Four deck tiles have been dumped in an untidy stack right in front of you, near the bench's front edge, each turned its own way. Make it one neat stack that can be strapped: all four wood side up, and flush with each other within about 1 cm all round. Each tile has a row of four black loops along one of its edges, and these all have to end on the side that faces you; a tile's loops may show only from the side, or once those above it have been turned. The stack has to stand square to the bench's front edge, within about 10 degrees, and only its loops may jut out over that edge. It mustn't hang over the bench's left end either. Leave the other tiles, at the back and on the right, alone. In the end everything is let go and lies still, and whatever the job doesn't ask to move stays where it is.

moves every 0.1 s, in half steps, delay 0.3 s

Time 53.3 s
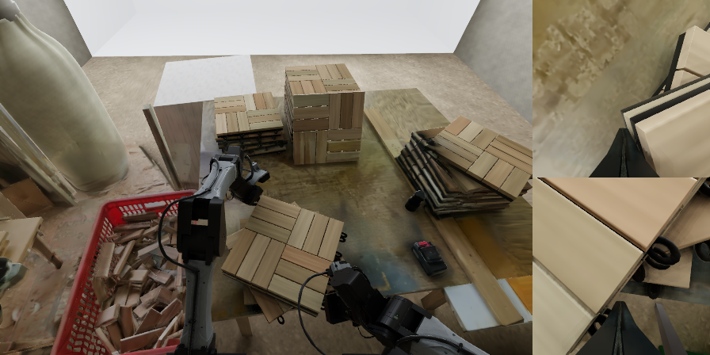C548 R535690305469585544594521525000 L488692386546589509572469438000

R524492532506460505500 L453456456497466490500
R514480546511454507500 L461448460503466489500
R513464563517452509500 L462456457501462491500
R514462567521460508500 L464470459497466490500
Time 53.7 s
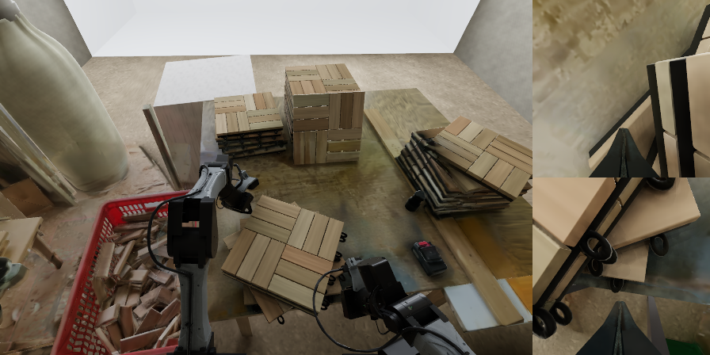C548 R548693307471588537594521526000 L479695379546589507578463450000

R516466573521460506500 L461472455495464491500
R519468576521458506500 L458472452497460490500
R518468572521468506500 L465474454496466493500
R523470577520468504500 L462472451496464493500
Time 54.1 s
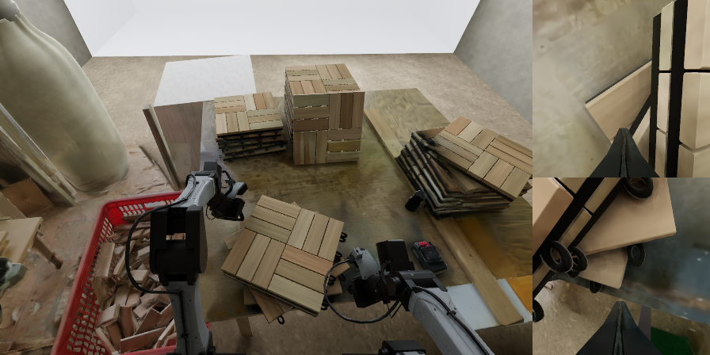C548 R553693312464590525589525537000 L473692370546588513585461465000

R524472578520466504500 L460474450496460493500
R522476573518472503500 L464482450494466494500
R523480577516472504500 L461482447493462496500
R523482575513470502500 L462486445493460496500
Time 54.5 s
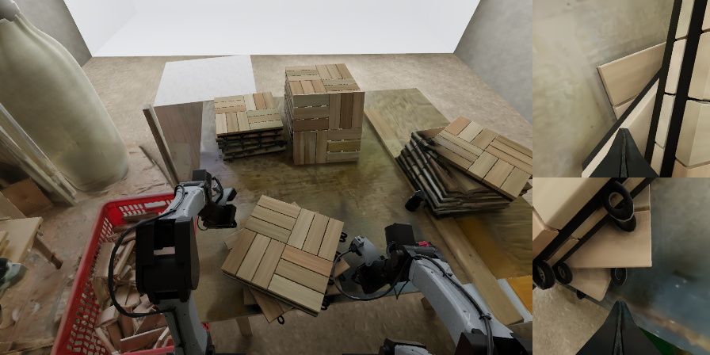C548 R557691320459589519583527549000 L468690362545588518589458482000

R520484565511476503500 L470490449493466496500
R519486569511476503500 L466488443493462496500
R517488570509472503500 L463490440492458494500
R515488562509478503500 L470492449493466496500
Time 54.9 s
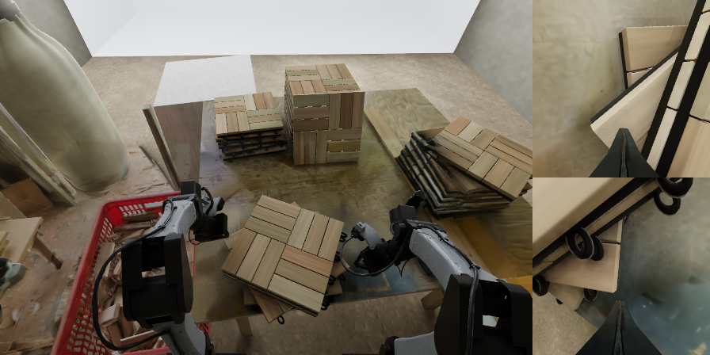C548 R562691331457589514575528559000 L462690352542588521590457501000

R513492565509478503500 L469494447493462496500
R511492564506476505500 L472496442490460495500
R508494581503472503500 L472502423486452494500
R505496584503470503500 L474500420486448494500
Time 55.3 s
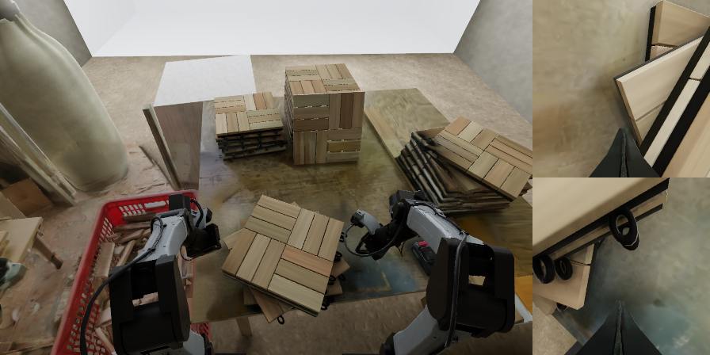C548 R564691340455589508568528568000 L457689343539589525588457519000

R493496573501468502500 L483500424486448494500
R484496565499466502500 L492504425483446493500
R471498555498466501500 L507506433483446493500
R464500547496466501500 L519508438481444491500
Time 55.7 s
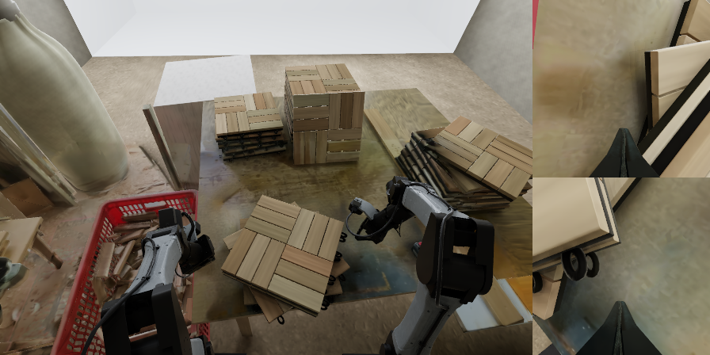C548 R567692353454589501559530575000 L453690333533590529581457540000

R457500532494468500500 L532508448481446491500
R457498524494472500500 L540508459483450491500
R462498512494476500500 L534508469485456492500
R468496504496480499500 L527506477488460493500
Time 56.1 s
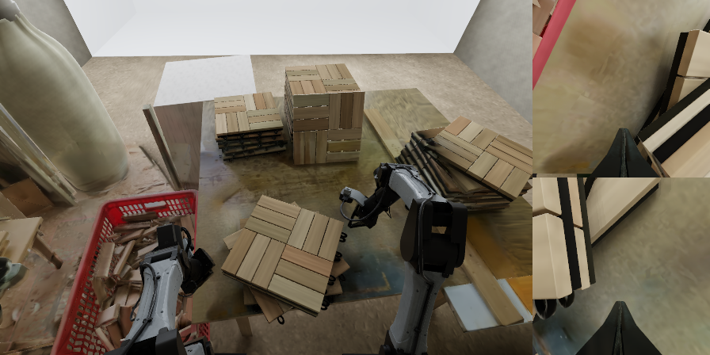C548 R564692363454588493547531582000 L454690324528591531569458559000

R475496501498484499500 L519506486488464495500
R479498500498488501500 L516504491491470497500
R482500503500490500500 L512504492493474496500
R483500505500490500500 L512504492495478497500
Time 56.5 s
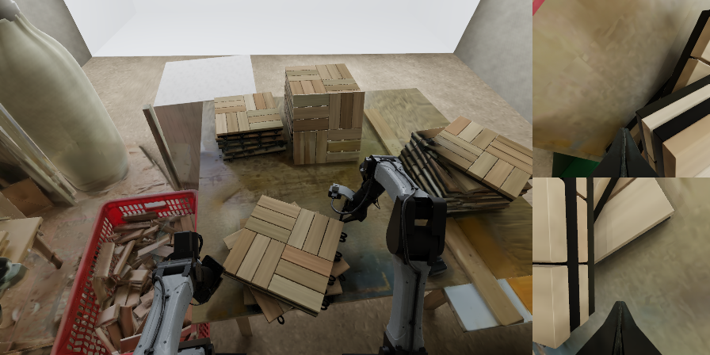C548 R557693367455588484536534587000 L461691318526592530555460573000

R481500508500490500500 L512502492495480497500
R481500508500490500500 L515502493495480497500
R485500505500492500500 L509502495498484499500
R492500502 L503502495498488499500
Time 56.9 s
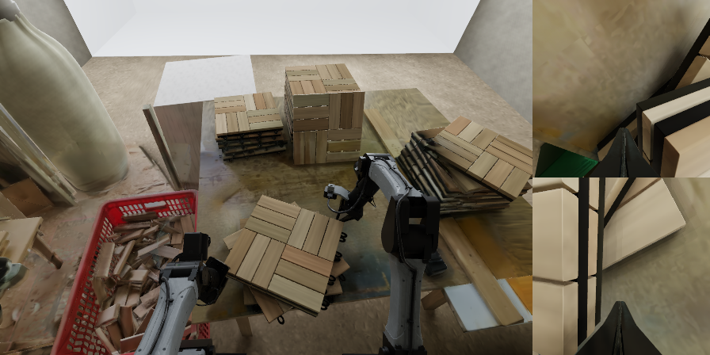C548 R554692367457588480532535588000 L464692317524593530546463581000

R497500503 L497502497498490501500
R499500504 L497500497
R500502506 L497500497
R498502507 L497500497
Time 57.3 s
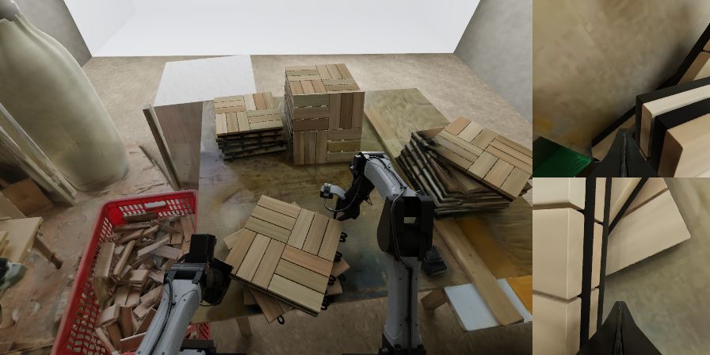C548 R551692367457588478529536589000 L466692317523593530540463584000

R498502507 L499500496
R499500504 L499500496
L499500496
L499502496
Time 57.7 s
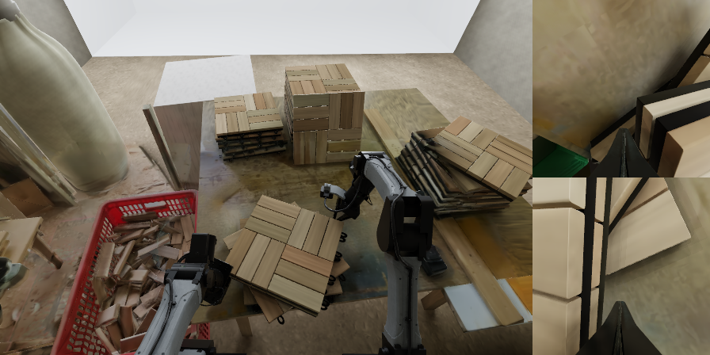C548 R551692367457588478528536589000 L466692317521593530538464585000

L499502496
L501502496
hold
hold
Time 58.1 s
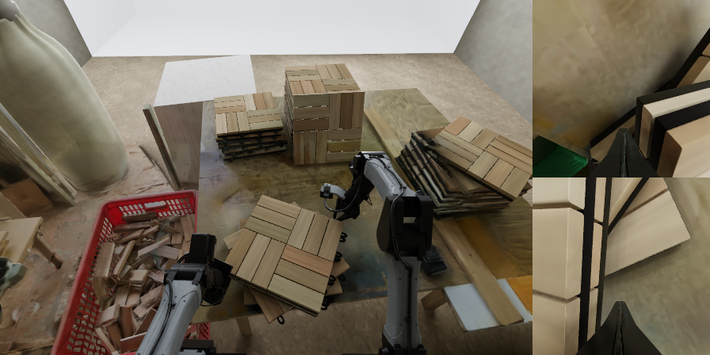C548 R551692368457588478528536589000 L466692317521593530538464585000

hold
hold
hold
R500502506506498506500 L505502490503498503500
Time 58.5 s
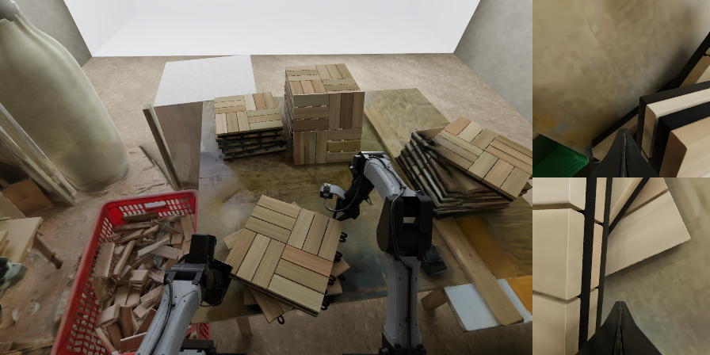C548 R551692368458588478528536589000 L466692317521593530538464585000

R499504511508494512500 L511504480504494507500
R495502497507494515500 L515502493504492507500
R488500483504496513500 L512498513502490506500
R483500472500500513500 L510496534504494501500
R482486474501502510500 L513486550510500499500
R484468488505508509500 L522474566524512495500
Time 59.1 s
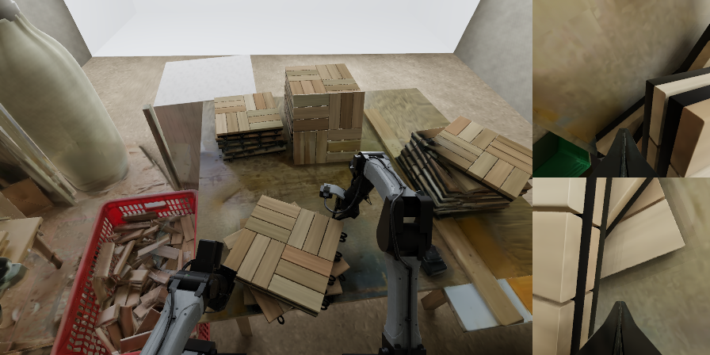C548 R551694368456587479523534591000 L468693314519593531540464584000

R481464493505512509500 L528460579534524494500
R496466478502528508500 L514462588530536495500
R509466462498540507500 L497468593520544498500
R517464440496550507500 L493464609519550494500
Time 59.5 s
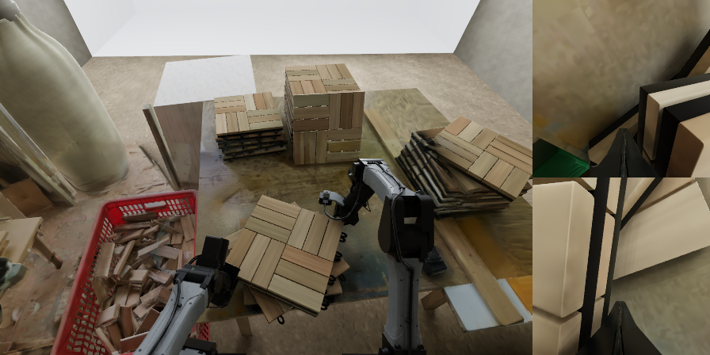C548 R550697364455586476523537590000 L470694317518593531540464584000

R516464428493556511500 L493462613523556493500
R508468422491556511500 L498464609525558492500
R501474422491556511500 L500468602522558491500
R489478422491554511500 L503472593520558490500
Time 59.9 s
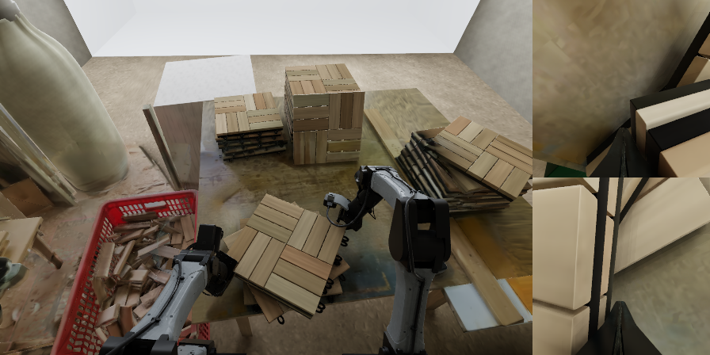C548 R553695359453587487537533587000 L467695323521595524553468579000

R481480418490554514500 L503474587519556488500
R476482415488554514500 L509476585517556488500
R476484413488556514500 L515478583517558487500
R483486432491538513500 L510482574514538490500
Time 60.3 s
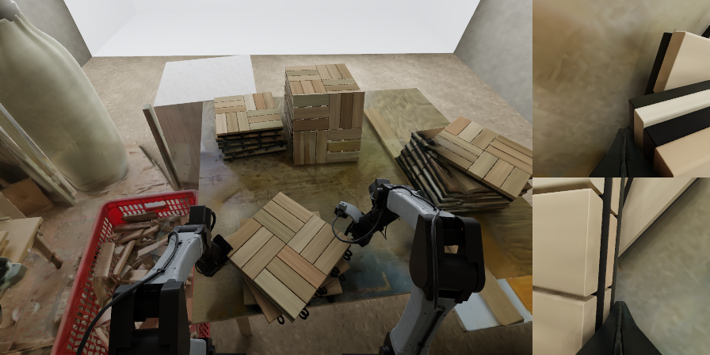C548 R556694348452588500558532575000 L463695334526595518569468565000

R491488450497518509500 L502488560512516492500
R494492473496506507500 L504488541510506491500
R493496477494504508500 L507488536510504491500
R491496478494504508500 L510488534512504490500
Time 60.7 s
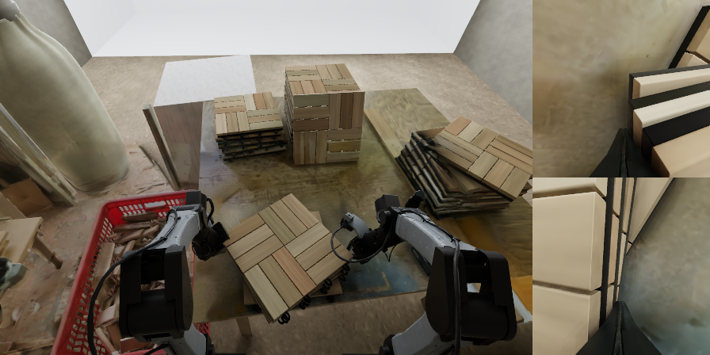C548 R555692337453588509572532561000 L461694343529595513581468550000

R491496478494504508500 L510486534512504490500
R491496478494504508500 L510488534512504492500
R491496478494504508500 L510486534512504492500
R492494480494504508500 L510488533512504492500
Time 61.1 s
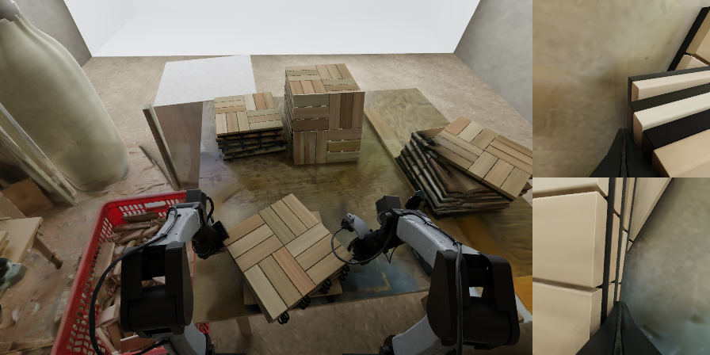C548 R555692337453588510573532561000 L461694344529595512581469550000

R491496484494502508500 L511488528512504492500
R490496488494500508500 L511490522510502493500
R491496490496500507500 L510492514506502494500
R491496492497500505500 L507494508505500494500
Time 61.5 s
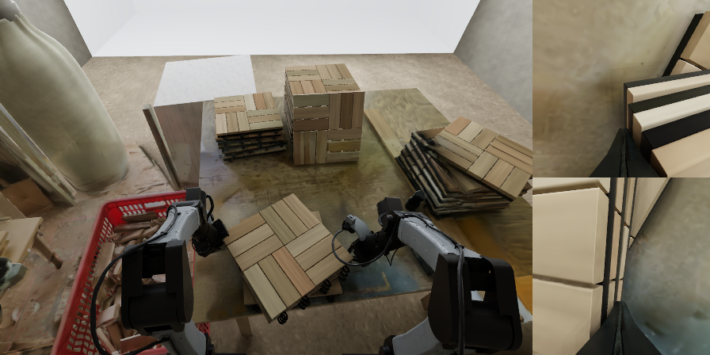C548 R555692336453587511573532560000 L460694345530595513581468549000

R492498494 L506496505
R492498494 L506496505
R493498496 L506498505
R495498497 L506498500
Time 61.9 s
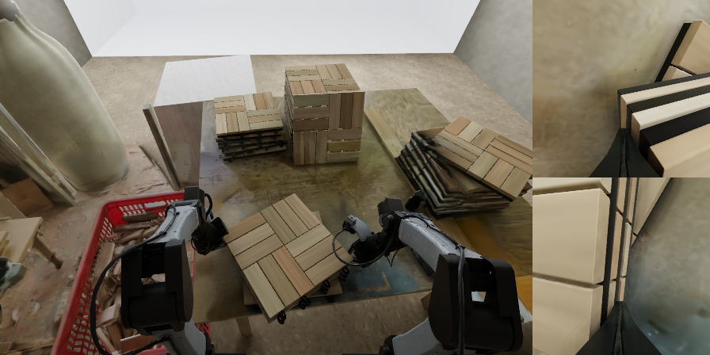C548 R555692335452587510573534559000 L460693347532594516581465548000

R496498499 L506498498
R513494515 L488498481
R529492527 L474498468
R535492533 L467498462
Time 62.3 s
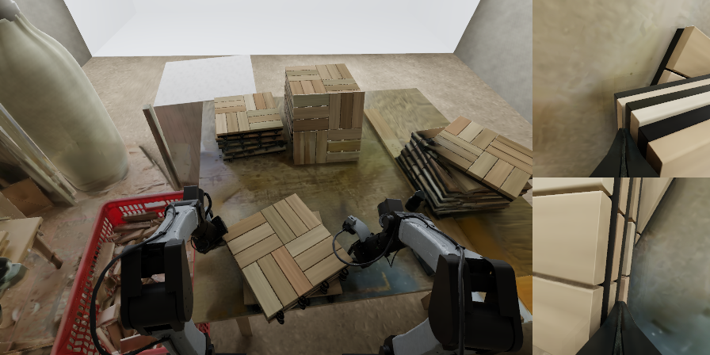C548 R555692334451586509573536558000 L460693349533593518580463547000

R529508535501496496500 L475512458497500503500
R526524536501496491500 L478526454494498508500
R526532536502496487500 L480536454493496511500
R528534536505496484500 L476536457491494513500
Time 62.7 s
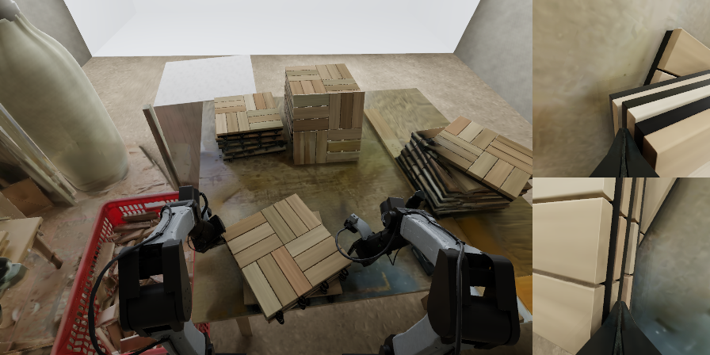C548 R555690334446584505571542557000 L460691349538590521579457544000

R528530536507496483500 L476534461491492513500
R526530538507496483500 L474530464492492515500
R526532538507496483500 L474530464491490513500
R524532539509496483500 L474532464491490513500
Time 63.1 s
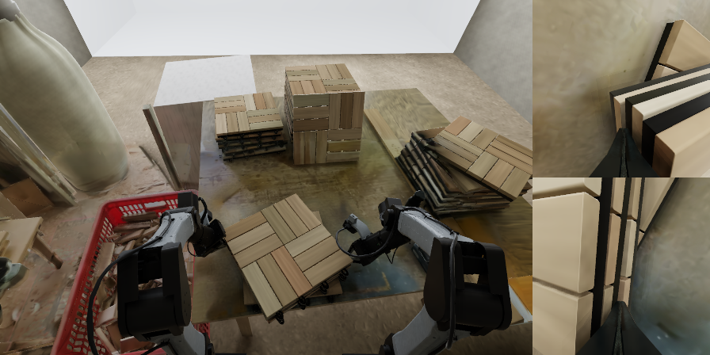C548 R554693334444583501570546555000 L461694348540589523578453542000

R526534536509496481500 L476532463490490514500
R526532536509496481500 L476530463487490512500
R526532536509496481500 L476530463485490513500
R526532536511496480500 L474530462483490513500
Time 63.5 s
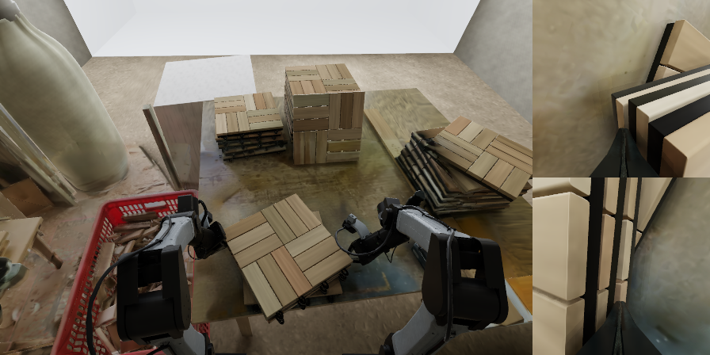C548 R554694335444583499570548554000 L461695347540588526578452540000

R525532534511496482500 L476530461483490513500
R526532536511496482500 L476530461483492513500
R524532532511496482500 L476530463483492513500
R524530532513496481500 L475530466483492513500
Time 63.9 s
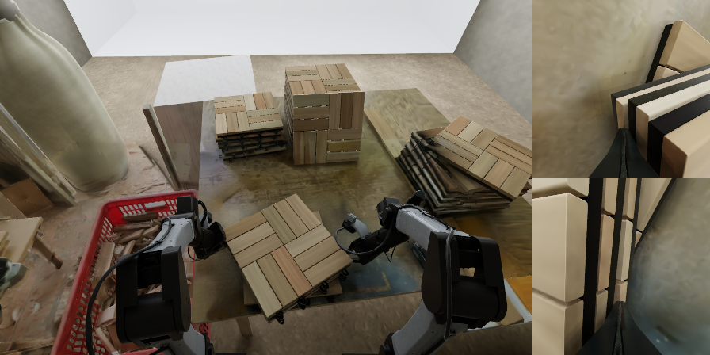C548 R554694335444583498569548553000 L461695347540587527578451540000

R524532532513496481500 L478528469483494513500
R524532532513496481500 L480526468483496513500
R524530532513496481500 L483512486490496509500
R524530532513496481500 L487502500496498507500
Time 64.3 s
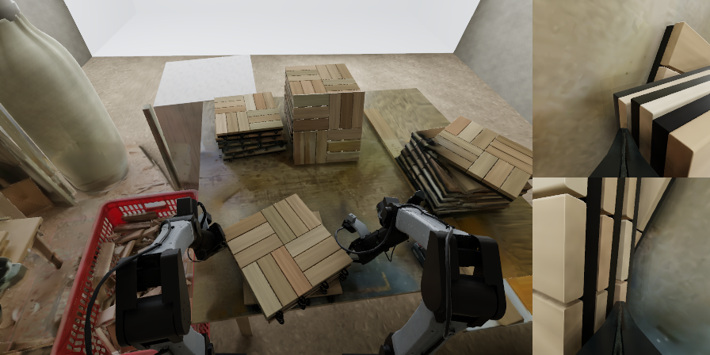C548 R554694335444583497569549553000 L461695347540587529577451540000

R524532532513496481500 L493500504
R524532532513496481500 L495496506
R524530532513496481500 L499494509
R524530532513496481500 L499492511
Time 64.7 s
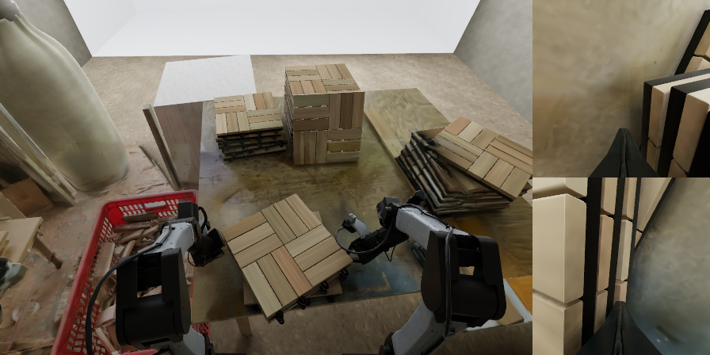C548 R554694335444583497569549553000 L459699342534591522579459546000

R524530532513496481500 L501492510
R524532532513496481500 L500494508
R524530532513496481500 L501498504
R524530532513496481500
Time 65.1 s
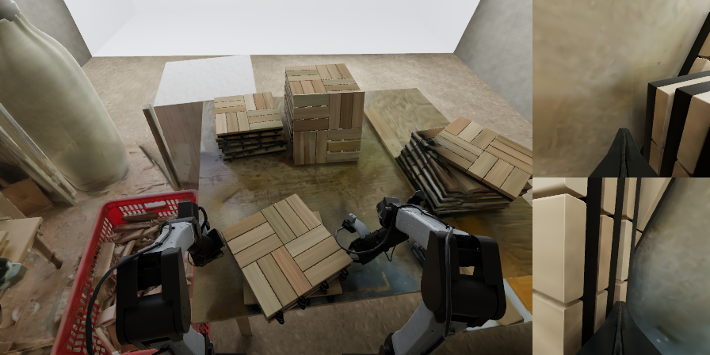C548 R554694335444583497569549553000 L458699343533592522579460546000

R500500500500500500500 L500500500
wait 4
R514496510503500497500
R526492517506498492500
R527492519506498492500
R535502525509498489500 L504500499
R538514528510498486500
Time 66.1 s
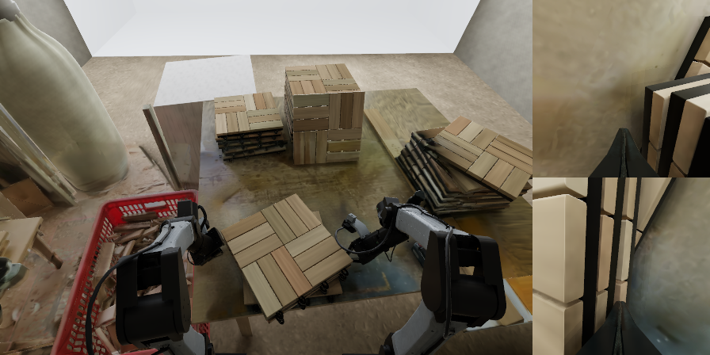C548 R554694335444583497569549553000 L458699343533592522579460546000

R543520531512498484500 L502500499
R543518533512498484500
R538518535513498481500 L502500499
R531520534515498481500
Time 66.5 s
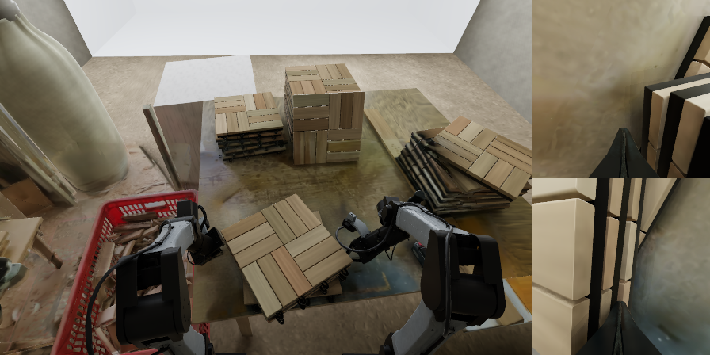C548 R554694335443582496568550553000 L458698343534591522579460546000

R528524536517498480500 L502500499
R528528537518500478500
R524532537518500478500
R525532534518500476500
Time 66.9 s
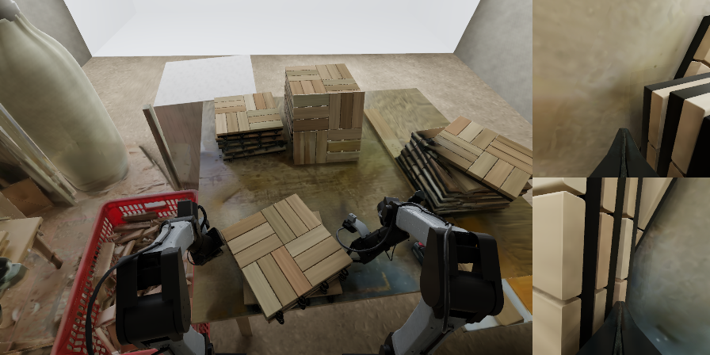C548 R555694335443582495568551553000 L458698343534591522579460546000

R527532534518498476500
R527532534516496478500
R527532534516496478500
R527532534516496478500
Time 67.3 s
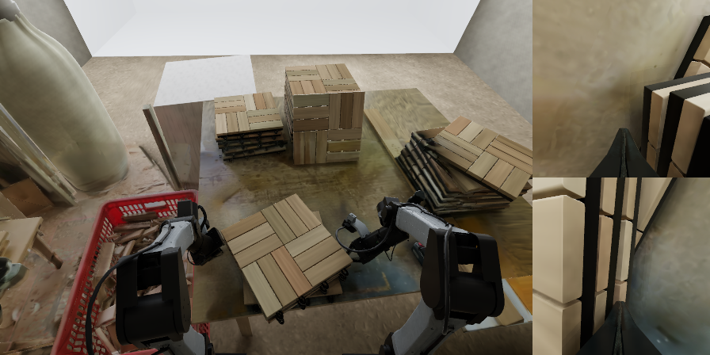C548 R554694335443582496569550553000 L458698343534591522579460546000

R527532534516496478500
R527532534516496478500
R527532534516496478500
R527532534516496478500
R527532534516496478500
R527532534516496478500
R527532534516496478500
R527532534516496478500
R527532534516496478500
R500500500500500500500
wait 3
R504490505
R508480506503500497500
R514472510505500494500
R522464516506498492500
R532468524509498489500
R542478529511498488500
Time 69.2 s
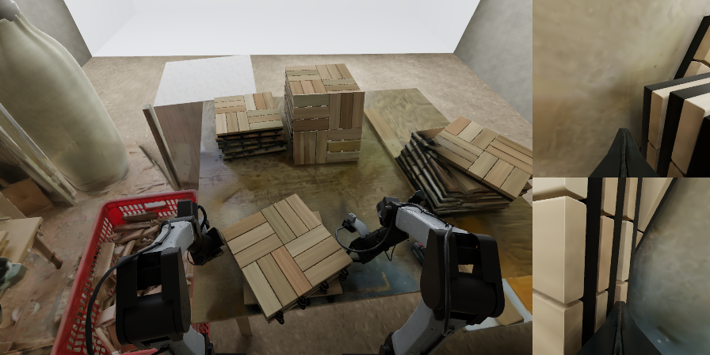C548 R554694335443582496568551552000 L458698343534591522579460546000

R548496534512498486500
R550512535514498483500
R547528532513498481500
R543538531513498481500
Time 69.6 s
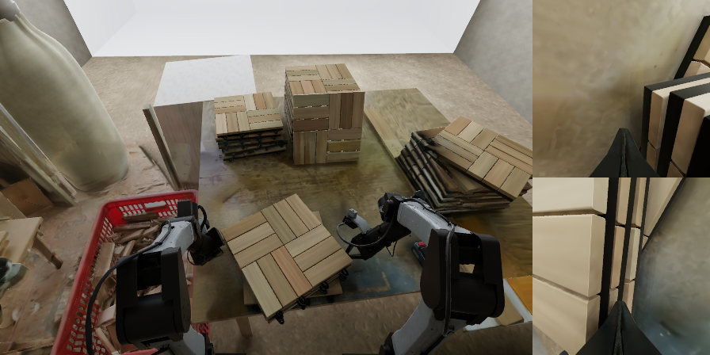C548 R554690336442581495568551553000 L458698343534591522579460546000

R538542530514498479500
R535544525514500479500
R531542520512500478500
R532534524513500479500
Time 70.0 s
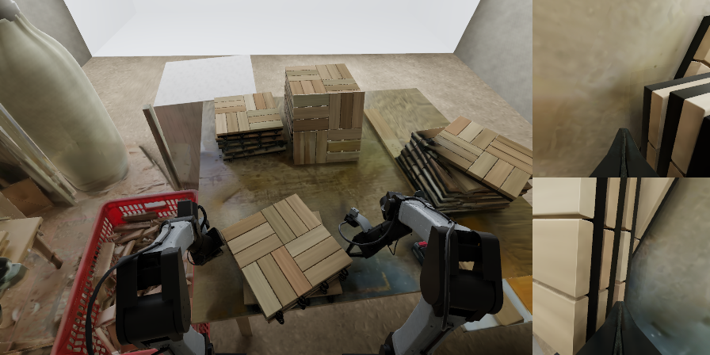C548 R556691338442581496567550554000 L458698343534591522579460546000

R528528523513500479500
R523526520513500479500
R519526515510500478500
R520522517512502478500
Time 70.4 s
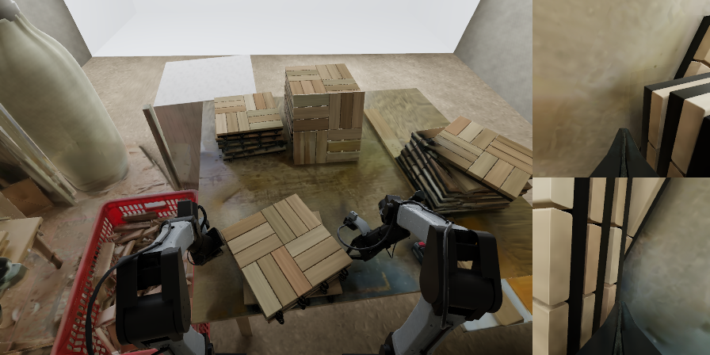C548 R556695337443582498568549555000 L458698343534591522579460546000

R525516522513502479500
R528510523513502481500
R528506523513502481500
R528506523513502481500
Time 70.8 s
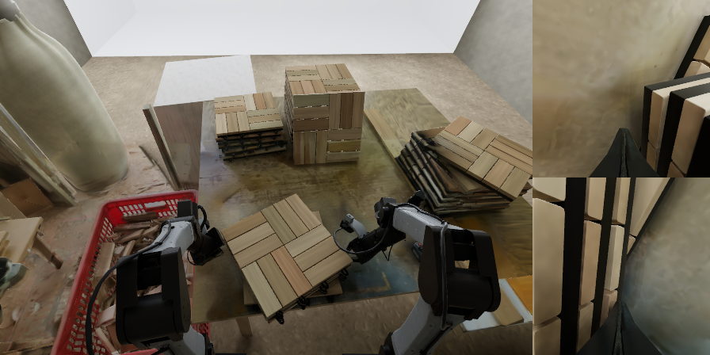C548 R554697336444583497568548556000 L458699343534591522579460546000

R528504523511502482500
R527502519510500484500
R522502516509500487500
R516500512506500492500
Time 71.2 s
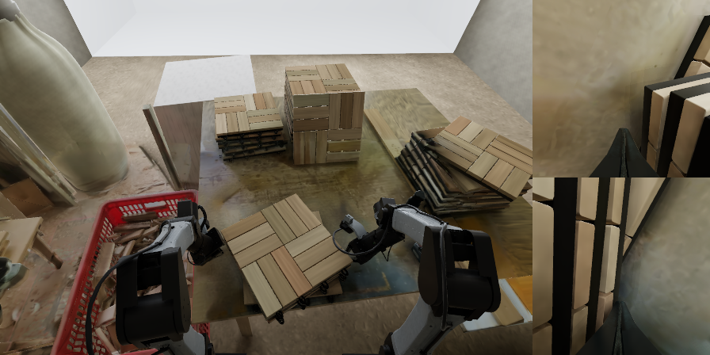C548 R555698337446584498569546556000 L458699343534591522579460546000

R511498509505502496500
R506498506
R501498504
hold
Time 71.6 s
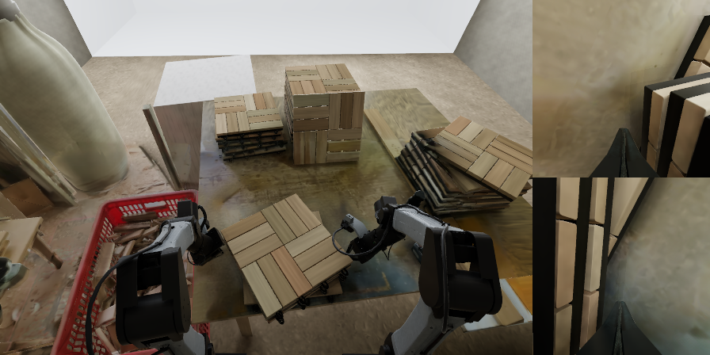C548 R557699338451587501572540557000 L458699343534591522579460546000

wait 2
R489498493 L512500507
R479496486 L523498514
R467496473494500506500 L532494524505502494500
R457498461486498510500 L535492531508502493500
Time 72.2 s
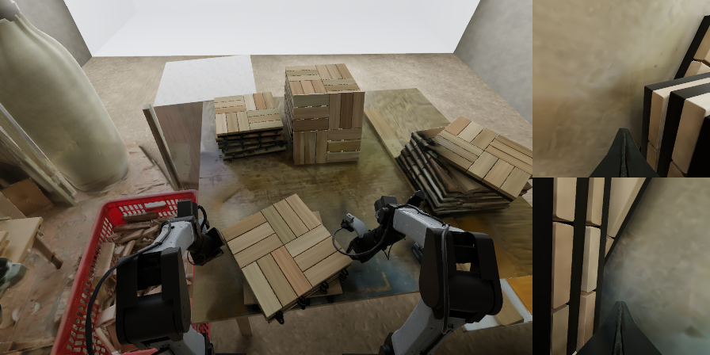C548 R557699339452587502572539558000 L458699343534591522579460546000

R466500458483502513500 L542490548510508491500
R478500456482508516500 L551488558509514489500
R498496459485520513500 L565486570509524489500
R509494460487528512500 L584480583512536486500
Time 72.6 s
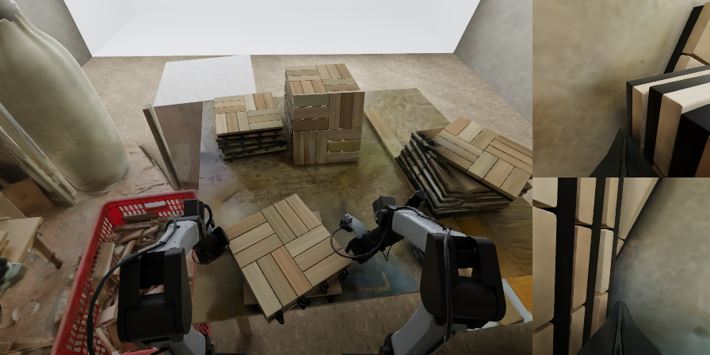C548 R555697338451587502572539557000 L462698344535591522579459545000

R506494458489538512500 L591476585514546483500
R499498463493544511500 L591474579515554481500
R478500454494546508500 L576476571513554479500
R460504445494546508500 L566476566512556478500
